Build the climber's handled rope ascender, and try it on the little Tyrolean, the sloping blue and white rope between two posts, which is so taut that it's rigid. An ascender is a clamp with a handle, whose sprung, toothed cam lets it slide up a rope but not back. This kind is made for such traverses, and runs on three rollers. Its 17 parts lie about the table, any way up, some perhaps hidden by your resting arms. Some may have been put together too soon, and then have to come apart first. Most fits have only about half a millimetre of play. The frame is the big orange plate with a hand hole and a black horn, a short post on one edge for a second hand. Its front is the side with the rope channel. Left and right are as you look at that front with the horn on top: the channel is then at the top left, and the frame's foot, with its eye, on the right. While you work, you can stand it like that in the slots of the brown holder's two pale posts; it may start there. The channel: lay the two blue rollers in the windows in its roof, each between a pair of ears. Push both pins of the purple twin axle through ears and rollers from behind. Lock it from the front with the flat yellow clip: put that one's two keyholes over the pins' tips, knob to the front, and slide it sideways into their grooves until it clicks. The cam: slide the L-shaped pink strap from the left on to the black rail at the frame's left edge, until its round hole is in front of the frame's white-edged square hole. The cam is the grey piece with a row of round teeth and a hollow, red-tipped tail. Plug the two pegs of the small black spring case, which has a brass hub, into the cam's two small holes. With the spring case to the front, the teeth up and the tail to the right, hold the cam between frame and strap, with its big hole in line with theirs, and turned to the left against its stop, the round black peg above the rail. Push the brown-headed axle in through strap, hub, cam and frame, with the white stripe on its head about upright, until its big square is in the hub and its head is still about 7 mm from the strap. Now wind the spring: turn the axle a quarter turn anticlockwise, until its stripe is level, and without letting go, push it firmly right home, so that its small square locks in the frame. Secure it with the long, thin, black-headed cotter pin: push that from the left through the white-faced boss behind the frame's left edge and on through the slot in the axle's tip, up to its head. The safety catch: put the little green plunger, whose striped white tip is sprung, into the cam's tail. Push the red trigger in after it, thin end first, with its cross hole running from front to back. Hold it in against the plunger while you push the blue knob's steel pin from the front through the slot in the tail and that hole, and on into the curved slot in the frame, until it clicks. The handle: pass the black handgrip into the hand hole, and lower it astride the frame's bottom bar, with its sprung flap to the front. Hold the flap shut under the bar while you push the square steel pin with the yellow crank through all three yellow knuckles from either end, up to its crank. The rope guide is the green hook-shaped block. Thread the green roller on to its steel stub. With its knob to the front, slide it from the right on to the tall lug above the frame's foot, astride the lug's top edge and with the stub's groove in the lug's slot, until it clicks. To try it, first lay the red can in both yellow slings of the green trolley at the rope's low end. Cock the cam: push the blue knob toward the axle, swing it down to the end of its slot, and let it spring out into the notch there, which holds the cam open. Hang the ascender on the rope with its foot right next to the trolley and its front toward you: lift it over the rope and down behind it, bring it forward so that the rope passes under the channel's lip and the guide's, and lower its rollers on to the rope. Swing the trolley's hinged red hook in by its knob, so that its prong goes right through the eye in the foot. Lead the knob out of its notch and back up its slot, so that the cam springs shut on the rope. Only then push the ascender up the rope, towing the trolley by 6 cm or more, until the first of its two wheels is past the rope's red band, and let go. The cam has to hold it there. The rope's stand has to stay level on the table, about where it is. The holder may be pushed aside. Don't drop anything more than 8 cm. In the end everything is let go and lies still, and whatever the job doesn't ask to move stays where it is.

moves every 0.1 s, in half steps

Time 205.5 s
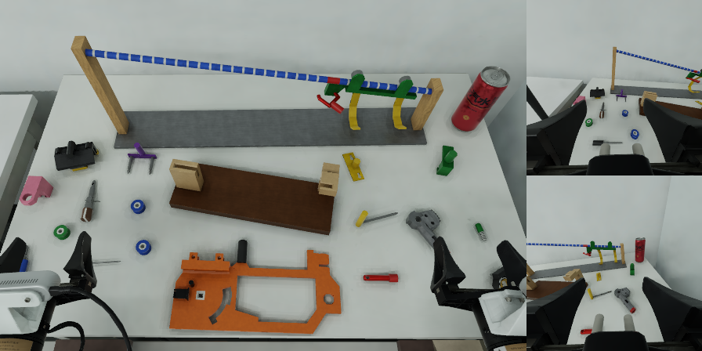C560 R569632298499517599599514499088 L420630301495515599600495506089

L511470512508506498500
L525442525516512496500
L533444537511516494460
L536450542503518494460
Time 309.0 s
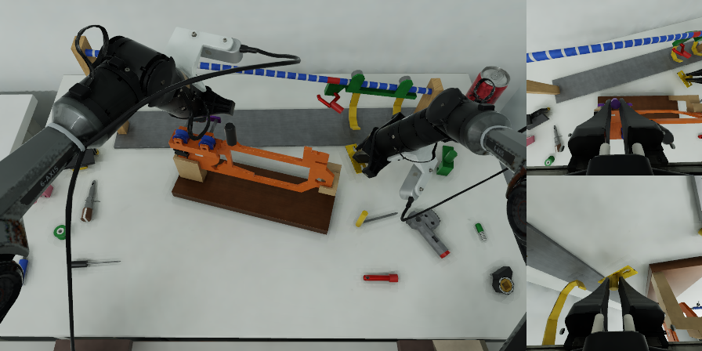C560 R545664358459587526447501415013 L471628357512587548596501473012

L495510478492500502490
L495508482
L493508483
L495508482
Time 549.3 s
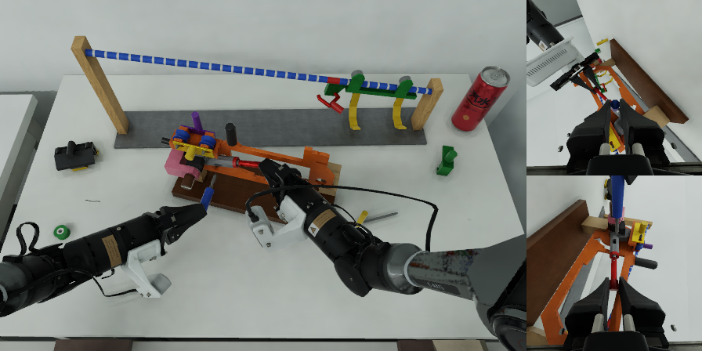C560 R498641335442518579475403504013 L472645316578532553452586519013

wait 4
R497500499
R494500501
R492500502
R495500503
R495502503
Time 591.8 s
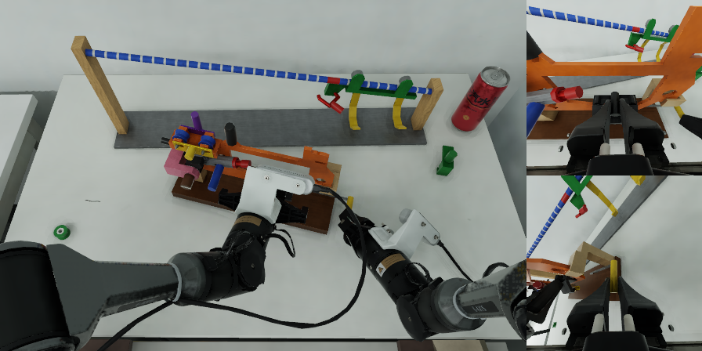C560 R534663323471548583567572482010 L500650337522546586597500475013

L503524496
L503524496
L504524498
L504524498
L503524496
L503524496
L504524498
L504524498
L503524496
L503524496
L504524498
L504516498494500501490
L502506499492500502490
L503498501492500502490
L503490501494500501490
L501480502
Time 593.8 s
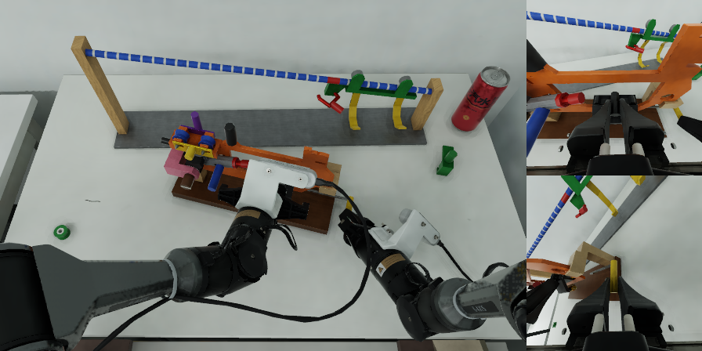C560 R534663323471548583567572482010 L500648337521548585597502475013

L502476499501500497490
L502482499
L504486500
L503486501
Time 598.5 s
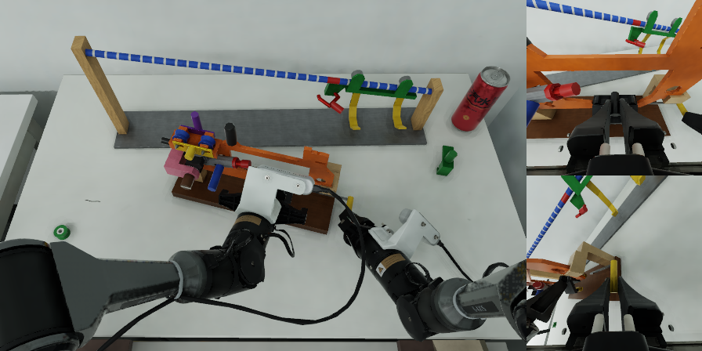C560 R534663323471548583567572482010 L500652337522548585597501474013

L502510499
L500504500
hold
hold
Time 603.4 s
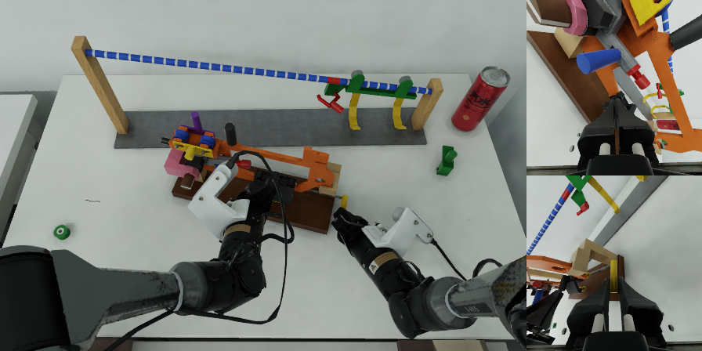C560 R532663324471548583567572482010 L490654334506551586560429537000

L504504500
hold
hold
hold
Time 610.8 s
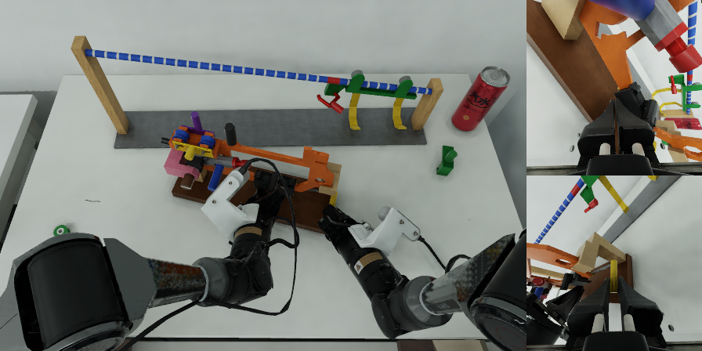C560 R527663325472543586569571487010 L493665336508552585561430537000

L499496503
L499496503
L499496503
L499496503
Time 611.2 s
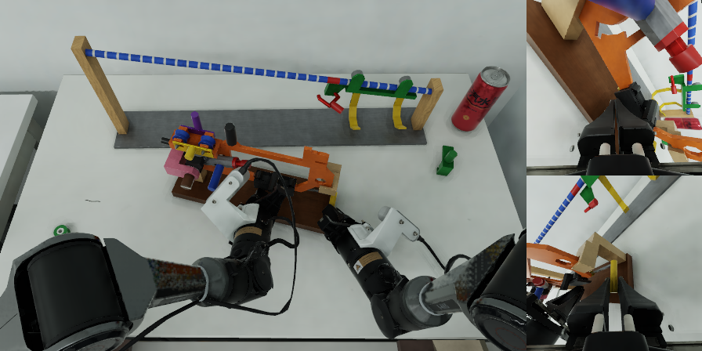C560 R527663326472544586569571487010 L493665336508552585561430537000

L499496503
L499496503
L499496503
L499496503
L499496503
L499496503
L497496504
R489500501 L499496503
R478500505 L499496503
R474498507 L499496503
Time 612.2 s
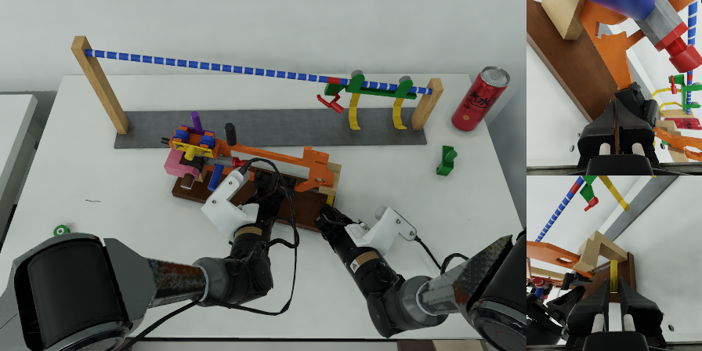C560 R525663326472544585569571486010 L493665336508552585561430537000

R475500509 L499496503
R475500509 L499496503
R475500509 L497496504
R477498508 L499496503
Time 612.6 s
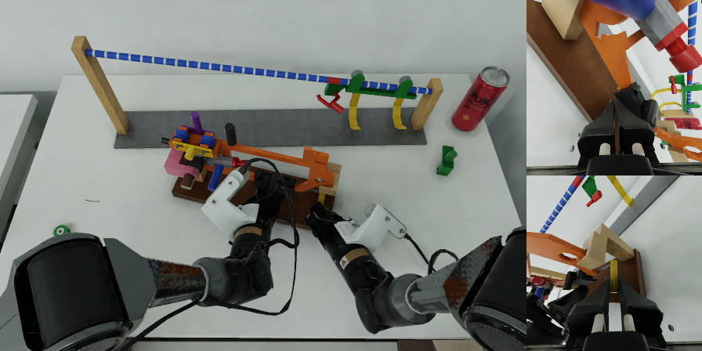C560 R521663327472544585569571485010 L493665336508552585561430537000

R477498508 L499496503
R477500508 L499496503
R480500509 L497496504
R485500506 L499496503
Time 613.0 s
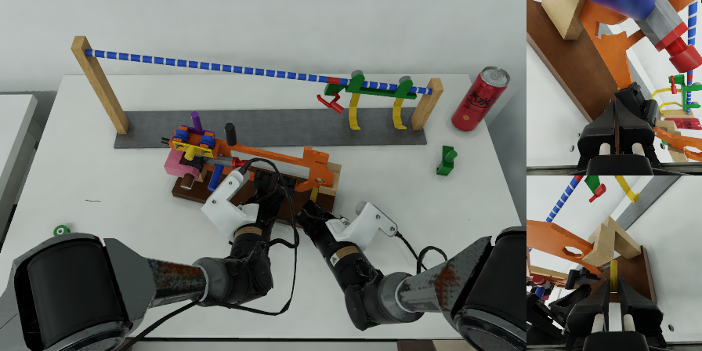C560 R518663328472544585569571485010 L493665336508552585561430537000

R485498506 L499496503
R482498505 L497496504
R485500506 L499496503
R487500505 L499496503
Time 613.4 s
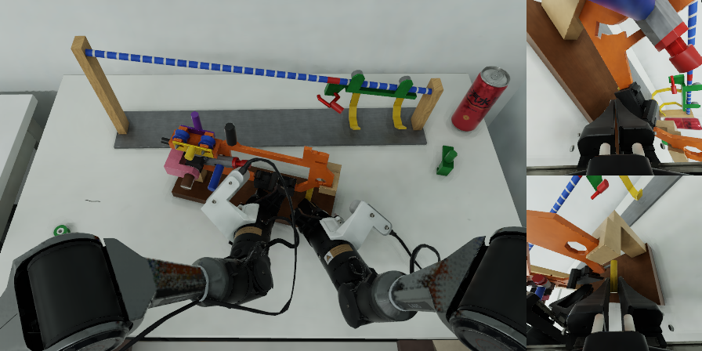C560 R516663328473544585569571485010 L493665336508552585561430537000

R487500505 L499496503
R490500503 L499496503
R494500501 L497496504
L499496503
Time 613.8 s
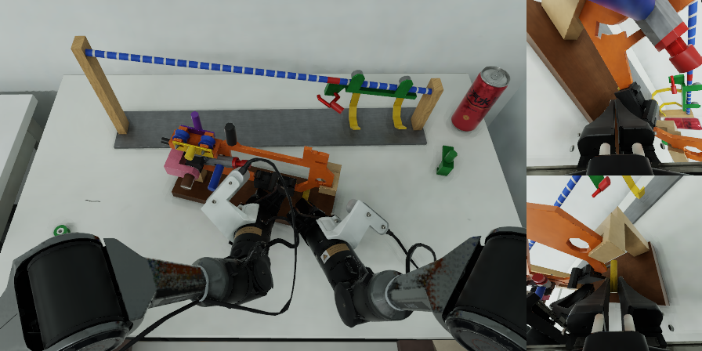C560 R514663329473544585569571485010 L493665336508552585561430537000

L499496503
L499496503
L499496503
L499496503
L497496504
L499496503
L499496503
L499496503
L497496504
L499496503
L492498484
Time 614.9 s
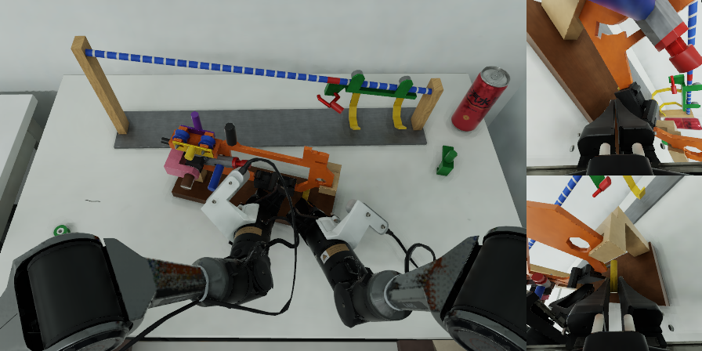C560 R514663329473544586569571486010 L493665336508552585561430537000

L484500465502500504500
L483496455
L485492447501500502500
L491494441
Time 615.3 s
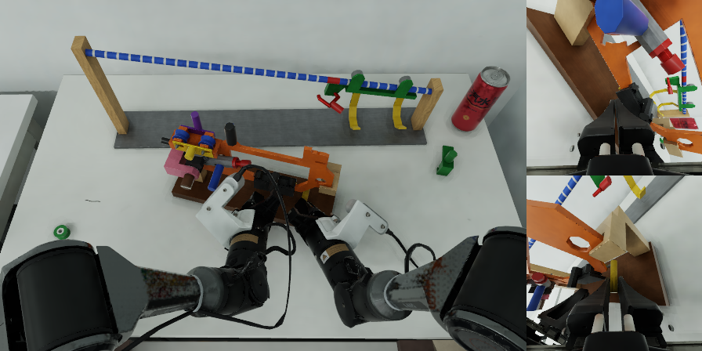C560 R514663329472544586569571486010 L491663333507550586561429536000

L493494440495502503500
L500500441489506501500
L506504443487512500500
L515506451479520495500
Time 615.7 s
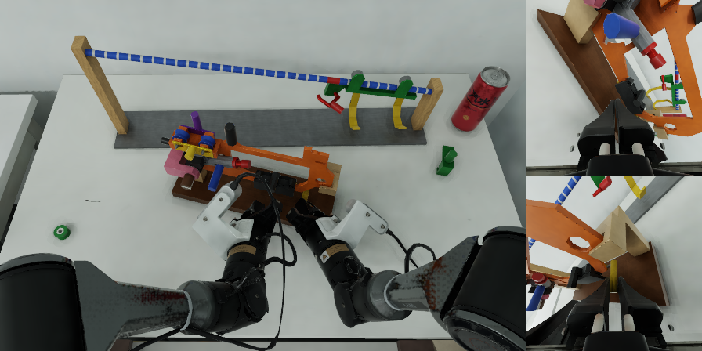C560 R514663329472544586569571486010 L492659327509551585558428538000

L526506459474528489500
L525482478477532483500
L520460496482534478500
L513468495487528484500
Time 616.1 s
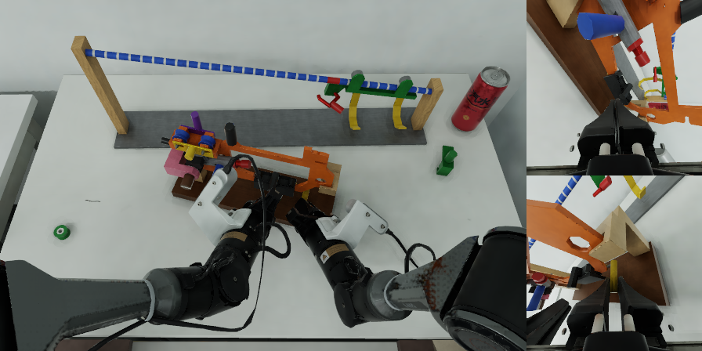C560 R514663329472544586569571486010 L495654326525557578554425538000

R491504500496498500491 L508464494491528487500
R484508499491498500491 L501458493491530487500
R487508500491498500491 L502472487491524491500
R488506499491500500491 L494470485492524493500
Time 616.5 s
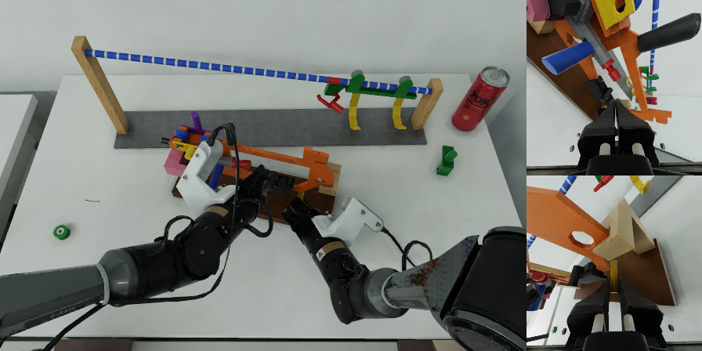C560 R512663329471545585569571486010 L495643331540554574549419532000

R488504499491500500491 L487466484493528495500
R486504499491500500491 L471460484492530498500
R486504499489500501491 L461462478492528502500
R490502498492502502491 L450472470490526507500
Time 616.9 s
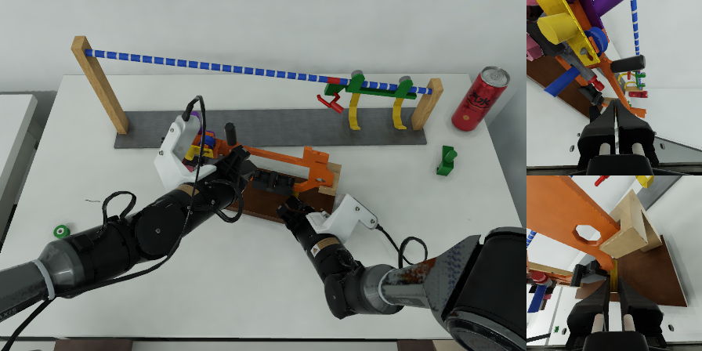C560 R510663330471547583568571484010 L488632332550552569550417526000

R493498499 L444480466490524512500
R493498499 L436494461489520517500
R493500499 L433504459489518522500
R493500499 L450518461486512516500
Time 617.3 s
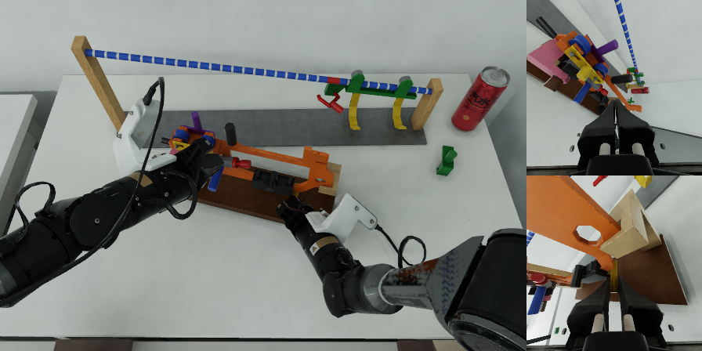C560 R510663330472548583568571483010 L476625330551555566559422520000

R493500499 L448526462483508518500
R493500499 L443528460483504518500
R493500499 L443528460483502518500
R495500498 L437532458481500519500
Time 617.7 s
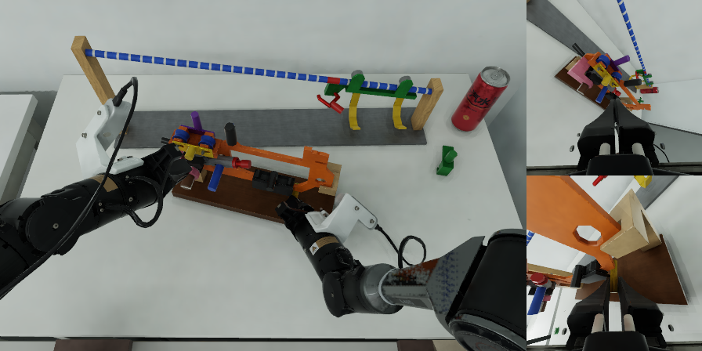C560 R510663330472548583568571482010 L464624326545561565567429521000

R495500498 L435536458479496520500
R495500498 L429540456477494521500
R495500498 L454538465480496513500
R495500498 L455538467481494512500
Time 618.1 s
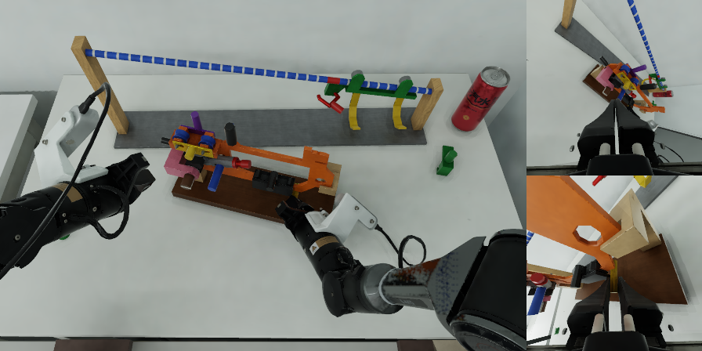C560 R510663330472548583568571482010 L452625322534568565574438527000

R496500500 L448536466482490514500
R496500500 L436536464483486516500
R496500500 L449536468482488514500
R496500500 L451534476488488511500
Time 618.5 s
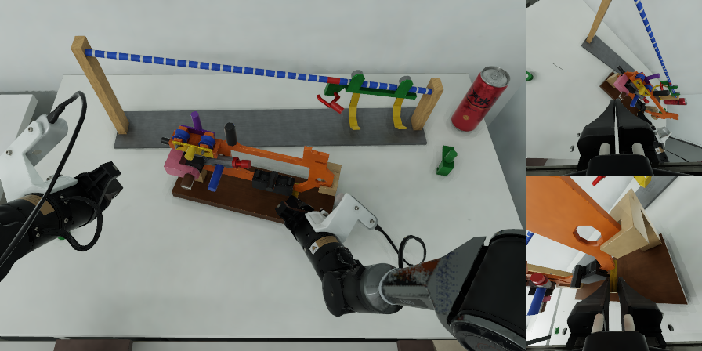C560 R510663330472548583568571482010 L440624319521571567577446533000

R496500500 L452532482492486511500
R495500498 L452530487496486509500
R496500500 L470530491494490506500
R496500500 L486542494492494502500
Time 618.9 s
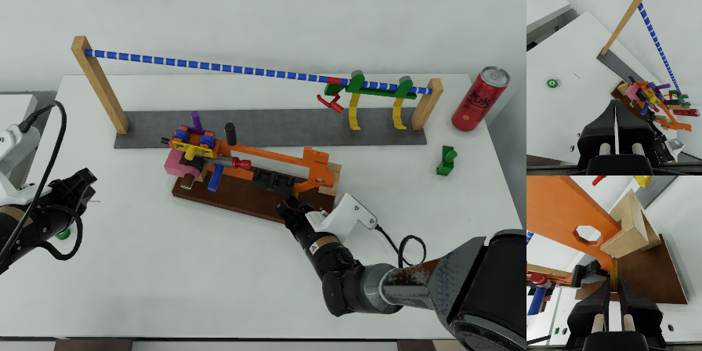C560 R510663330472548583568571482010 L431624317510569571578450538000

R496500500 L496550497491498500500
R495500498 L499556498490498498500
R495500498 L504550500490498498500
R496500500 L510546497487502498500
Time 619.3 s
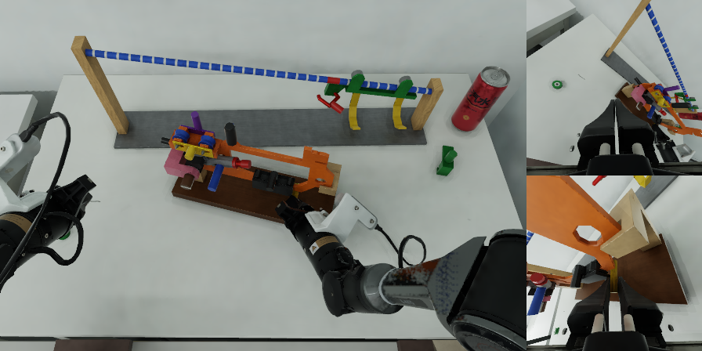C560 R510663330472548583568571482010 L429627317507569572578451540000

R496500500 L514544497486502496500
R496500500 L518548495484504495500
R495500498 L520550494481504494500
R495500498 L520552494481504494500
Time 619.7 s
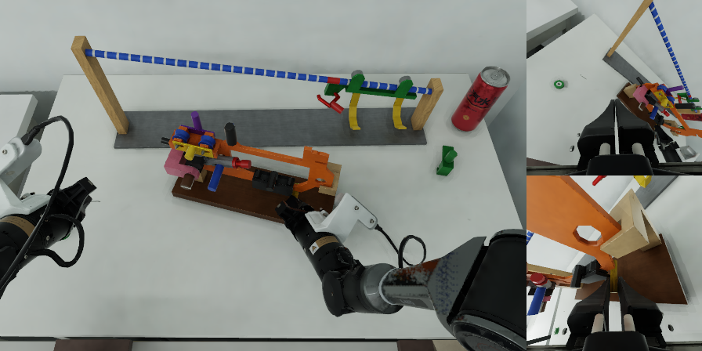C560 R510663330472548583568571482010 L428629317505570572578452541000

R496500500 L520548494482504496500
R496500500 L520544494484504495500
R496500500 L520540496484504495500
R495500498 L519538497484504495500
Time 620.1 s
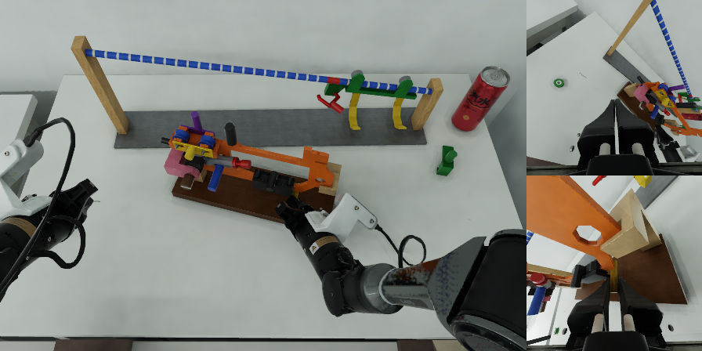C560 R510663330472548583568571482010 L428630316506570571578452541000

R496500500 L519538497486504494500
R496500500 L519538497486504494500
R495500498 L516530496488504495500
R495500498 L512518496492502498500
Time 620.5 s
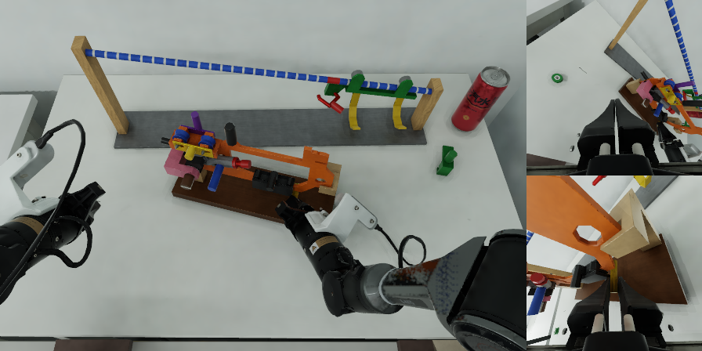C560 R510663330472548583568571482010 L430634316508574567578454542000

R496500500 L505508497
R496500500 L502504499
R496500500 L499502498
R495500498
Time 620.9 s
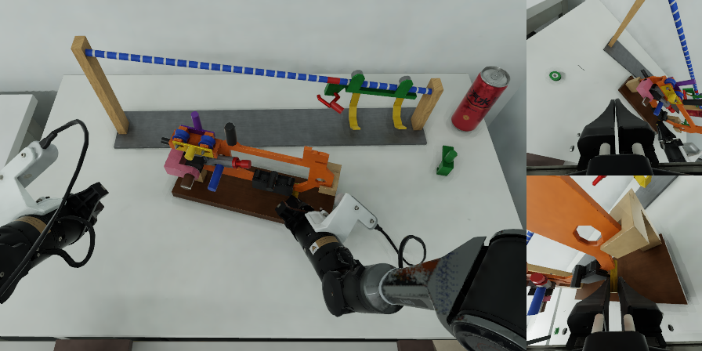C560 R510663330472548583568571482010 L431634316508574566578453542000

R496500500
R496500500
R496500500
R498500501 L478510505489500508500
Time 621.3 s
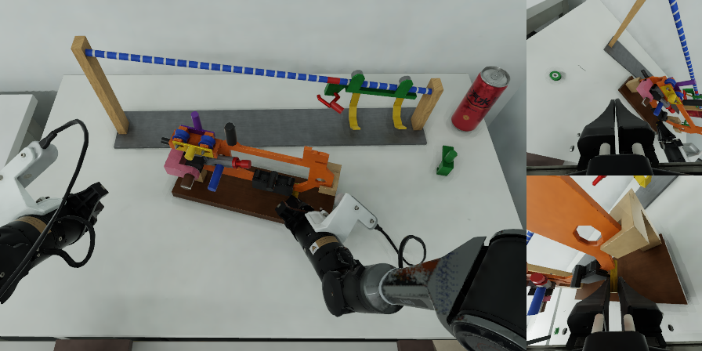C560 R510663330472548583568571482010 L431634316508574566577453543000

R503500501500500500491 L457518509479498516500
R503500501500502500514 L435534518469498523540
R501500502500500500510 L426546523463498524540
R511500478497500499507 L416556522458502522530
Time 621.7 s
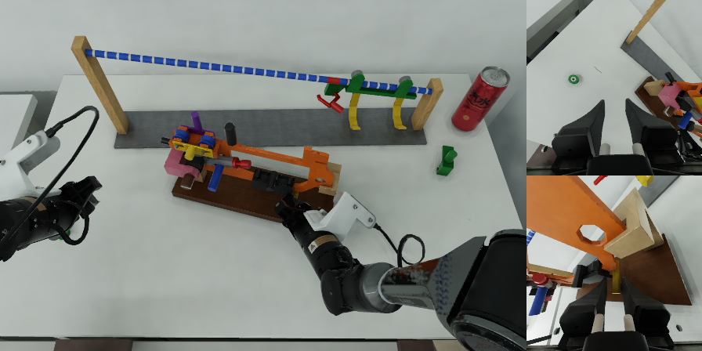C560 R509663330472548583568571482019 L422641319500585553580469550031

R526502455495502496500 L413562515457504521510
R528484451497504495500 L412564506454506515500
R528468458498508496500 L413566498455508513500
R525446462501508497512 L425564490458508506500
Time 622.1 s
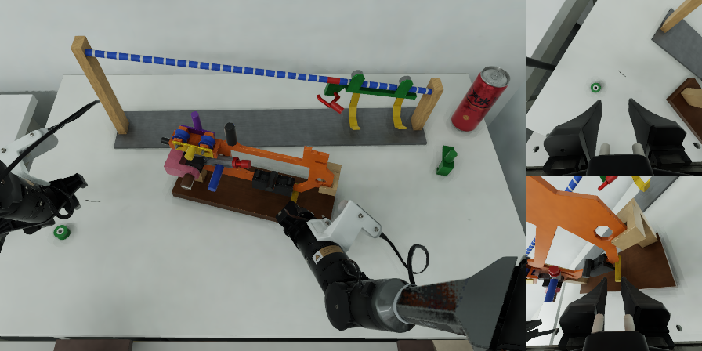C560 R510657324472548583568571482022 L407654322492596528584492554041

R525434457502506495512 L434560483462508502500
R506428443496490493506 L453546480470506500500
R484428431492476493500 L468536478477504499500
R452408435503452489500 L484516479486502499500
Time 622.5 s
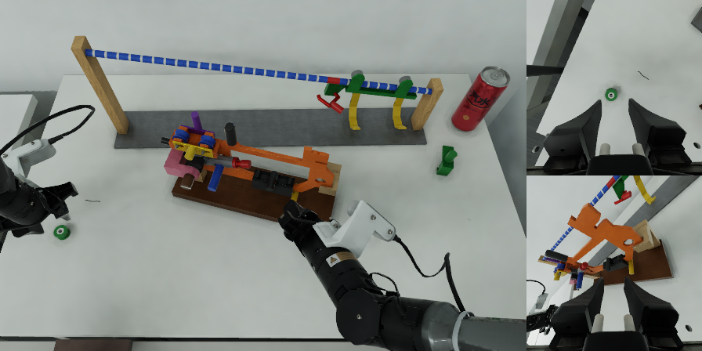C560 R509642316467548581569571486030 L399664322492599514586500552041

R426386442519432488500 L493502483492500498500
R420372452539420479500 L499492485
R423372457551418473500 L500488487
R437384463564422462500 L501488486
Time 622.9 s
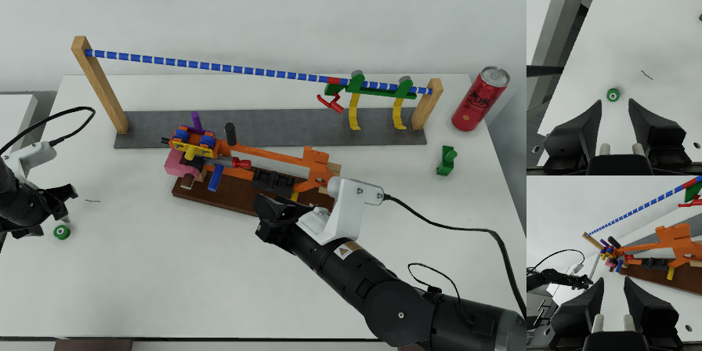C560 R497619309439535571571564529030 L398664321492599512586501551041

R450396465569426455500 L501488486
R470420468571434446500 L501490486
R484438474573442441500 L500490491
R500464487569452434500 L500494496
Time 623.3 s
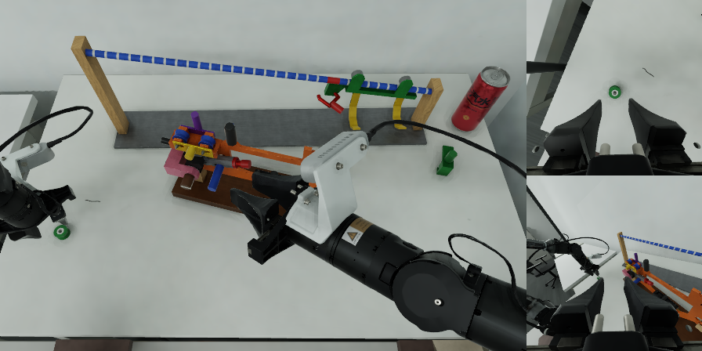C560 R491603305423526558563523574030 L398664320493599511586501551041

R512482498566458429500 L501496497
R528506515561466423500
R539522527557474420500
R556538545548480416500
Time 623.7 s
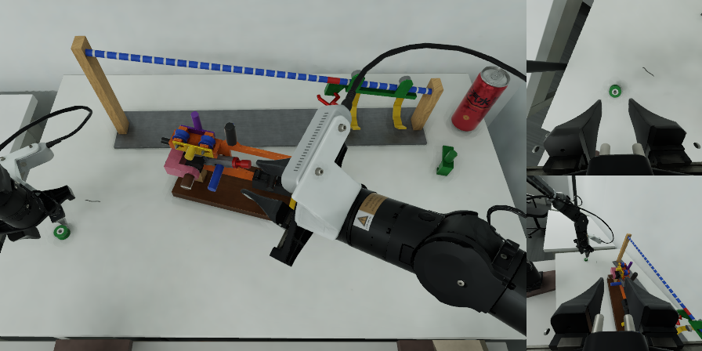C560 R496602307425538553544469584030 L398663319493599511586501551041

R568546559543486414500
R582558574534492410500
R593568582527496406500
R608576588517500405500
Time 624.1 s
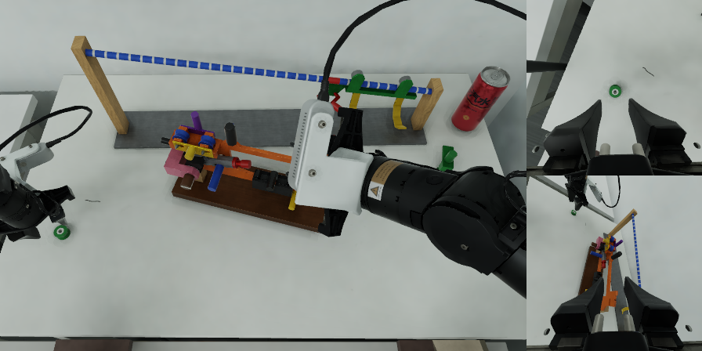C560 R507606317442556559516437576030 L398663319493599511586501551041

R618578591511504406500
R627578587501506409500
R632576582496508412500
R640574573489510415500
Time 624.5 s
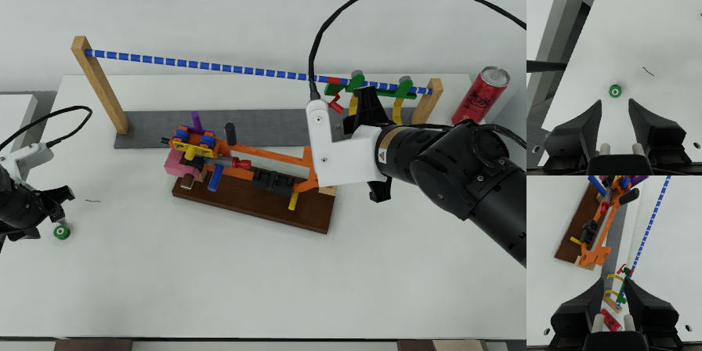C560 R526616331476573564482432571030 L398663319493599511586501551041

R646572567485512415500
R654564556480514415500
R661558548477516417500
R666552541475518418500
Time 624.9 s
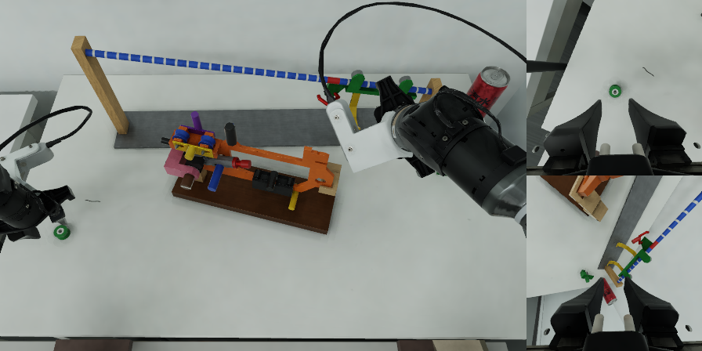C560 R548624343512579560458449575030 L398663319493599511586501551041

R672546534472520417500
R664552536474514421500
R656558538477510422500
R621590524477506440500
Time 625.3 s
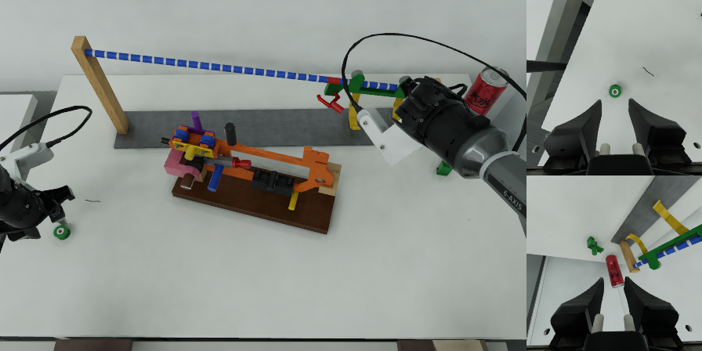C560 R572633353547572550445479581030 L398663319493599511586501551041

R592618508477506453500
R562618485482510471500
R546600471488512481500
R542564464492516484500
